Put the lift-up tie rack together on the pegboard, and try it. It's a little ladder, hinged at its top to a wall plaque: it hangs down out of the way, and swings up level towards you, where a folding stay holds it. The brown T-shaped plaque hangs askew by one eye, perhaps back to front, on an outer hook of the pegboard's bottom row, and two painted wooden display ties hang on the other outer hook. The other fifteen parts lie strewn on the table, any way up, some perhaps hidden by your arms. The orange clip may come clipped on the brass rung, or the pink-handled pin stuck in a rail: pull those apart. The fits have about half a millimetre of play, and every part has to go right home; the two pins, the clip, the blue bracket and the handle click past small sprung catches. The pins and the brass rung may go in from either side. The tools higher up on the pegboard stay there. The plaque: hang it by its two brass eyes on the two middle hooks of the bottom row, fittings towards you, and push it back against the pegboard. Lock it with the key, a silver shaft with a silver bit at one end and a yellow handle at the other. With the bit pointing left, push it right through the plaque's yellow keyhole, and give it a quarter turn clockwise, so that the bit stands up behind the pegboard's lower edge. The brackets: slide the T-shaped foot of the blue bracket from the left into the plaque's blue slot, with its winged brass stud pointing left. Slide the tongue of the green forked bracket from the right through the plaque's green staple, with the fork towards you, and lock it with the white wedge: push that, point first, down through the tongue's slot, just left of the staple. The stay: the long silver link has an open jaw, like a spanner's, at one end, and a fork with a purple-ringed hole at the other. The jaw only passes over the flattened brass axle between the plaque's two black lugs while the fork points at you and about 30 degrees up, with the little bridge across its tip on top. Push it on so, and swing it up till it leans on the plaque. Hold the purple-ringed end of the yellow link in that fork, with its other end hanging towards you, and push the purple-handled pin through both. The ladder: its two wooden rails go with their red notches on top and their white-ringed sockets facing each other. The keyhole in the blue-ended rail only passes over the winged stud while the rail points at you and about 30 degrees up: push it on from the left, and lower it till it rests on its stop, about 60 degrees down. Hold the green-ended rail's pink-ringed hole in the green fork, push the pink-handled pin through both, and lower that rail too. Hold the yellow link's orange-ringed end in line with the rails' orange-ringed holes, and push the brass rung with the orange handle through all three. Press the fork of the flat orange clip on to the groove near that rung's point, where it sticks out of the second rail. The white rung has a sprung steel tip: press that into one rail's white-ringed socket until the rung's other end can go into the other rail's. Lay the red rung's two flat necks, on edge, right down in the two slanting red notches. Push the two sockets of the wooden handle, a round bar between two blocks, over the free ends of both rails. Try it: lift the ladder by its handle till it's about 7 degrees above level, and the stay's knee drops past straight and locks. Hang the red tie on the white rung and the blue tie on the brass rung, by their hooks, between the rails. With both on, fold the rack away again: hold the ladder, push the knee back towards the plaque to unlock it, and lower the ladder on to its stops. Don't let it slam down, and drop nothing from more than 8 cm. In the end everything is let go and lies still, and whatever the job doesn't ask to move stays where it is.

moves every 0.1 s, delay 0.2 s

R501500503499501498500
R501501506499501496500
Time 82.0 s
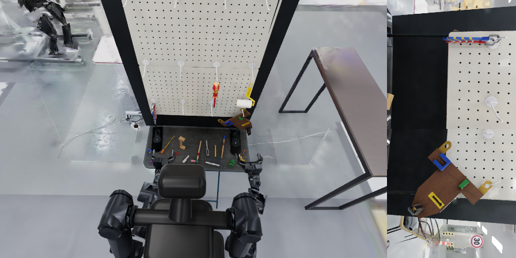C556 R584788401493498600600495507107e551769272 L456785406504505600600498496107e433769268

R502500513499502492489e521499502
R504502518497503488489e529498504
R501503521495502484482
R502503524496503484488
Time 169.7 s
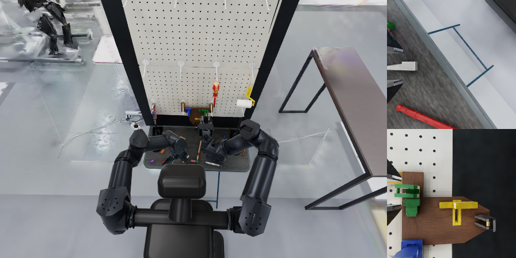C556 R519752437504525597400500504031e571685357 L484829407512598515423499564035e432721359

L499502498
L499502498
L499502498
L499502498
L499502498
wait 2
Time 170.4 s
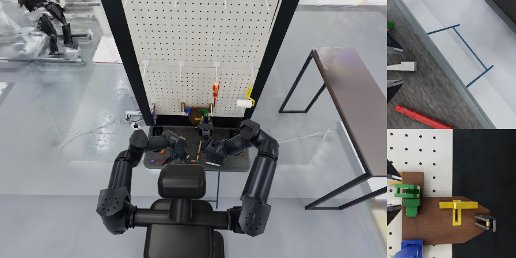C556 R519752437504525597400500504031e571685357 L484830406512598515423500564035e432721359

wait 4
L500505500
L501509501
L502515501
L503517502499500501500
L502516501
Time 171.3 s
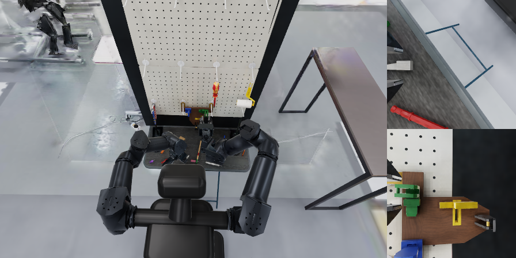C556 R519752437504525597400500504031e571685357 L484833407512598515423500564035e435723358

L502511501
L501509501
L502508501e506511494
L502508500e506511494
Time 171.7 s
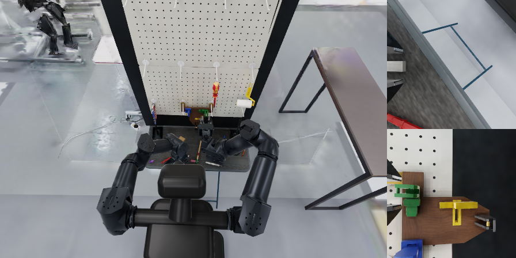C556 R519752437504525597400500504031e571685357 L484838407511598514423500564035e440727356

L505508498
L503505500
L502504501
L501504501
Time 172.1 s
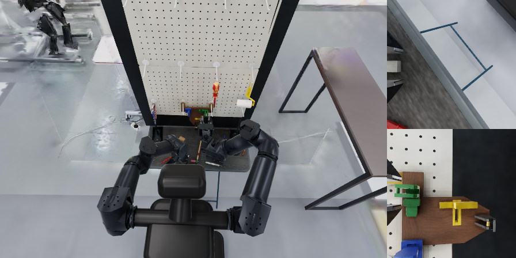C556 R519752437504525597400500504031e571685357 L484841407511598514423500564035e443730355

L502502500
L503501498
L502500499499500499465
L502499499499500499465
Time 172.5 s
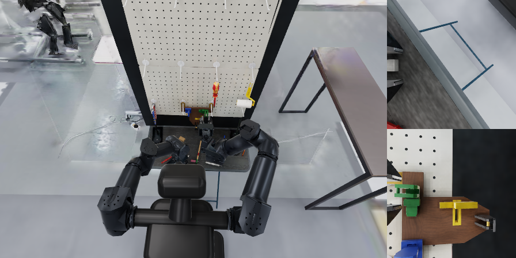C556 R519752437504525597400500504031e571685357 L484842408511598514423499564035e444731354

L500500500500500500477
L500500500500500500486
L501500499500500500486
L501500499500500500486
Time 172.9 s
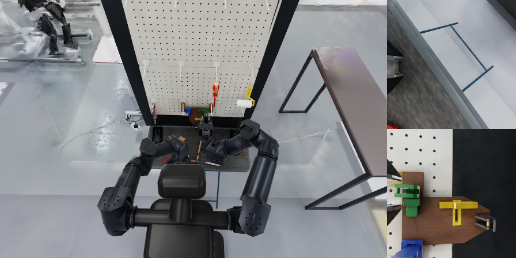C556 R519752437504525597400500504031e571685357 L484842408511598514423500564015e444732354

L501500499500500500514
L501500499499500500505
hold
hold
